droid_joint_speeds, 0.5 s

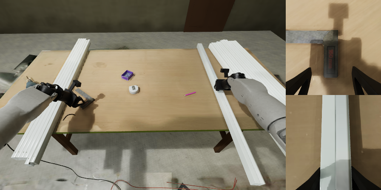R joints -47 -33 40 42 -50 -43 0, 836 -443 35, 58 -3 -81, -5 -100 1, 40. L joints 42 59 -54 -70 38 34 38, 691 441 66, 42 -34 -84, -61 -79 1, 58. Torso joints -240. Base. Camera 157 62 714, 67 1 -75, 0 -100 -1

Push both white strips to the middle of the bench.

[-0.02, -0.02, 0.07, -0.01, -0.06, 0.00, -0.01, 1.00, 0.00, 0.00, 0.00, 0.00, 0.00, 0.00, 0.00, 0.36, 0.000, 0.000, 0.000, -0.002]
